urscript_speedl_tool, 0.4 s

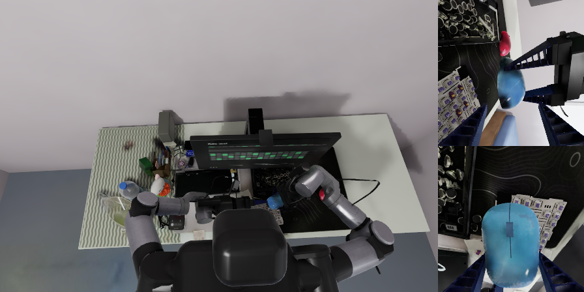R 246 1153 219, -22 97 -6, 33 2 -94, 61. L 177 1136 212, 95 24 17, 26 -96 -9, 65. Camera 1268, -2 92 40, 100 2 0

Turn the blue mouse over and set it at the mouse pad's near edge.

speedl(in_tool([0.131, 0.045, -0.005, -0.06, 0.08, -0.56]), a=5) # right
rq_move(206) # right
speedl(in_tool([-0.009, -0.032, -0.135, 0.23, 0.09, 0.44]), a=5) # left
rq_move(64) # left
